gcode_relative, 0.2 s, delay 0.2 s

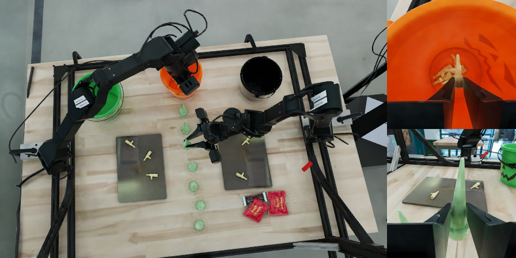R 5 0 102, -17 95 -26, 98 18 0, 17. L 259 -6 85, 12 -22 -97, -88 -48 0, 9. Camera -194 -6 1035, 25 -2 -97, -11 -99 -1

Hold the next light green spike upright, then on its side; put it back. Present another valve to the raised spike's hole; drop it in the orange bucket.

T1 G91 G1 X0.0 Y0.0 Z0.0 A0.0 B0.0 C0.0 S0.0
T2 G91 G1 X0.7 Y-1.2 Z-6.4 A0.2 B0.4 C0.0 S22.1
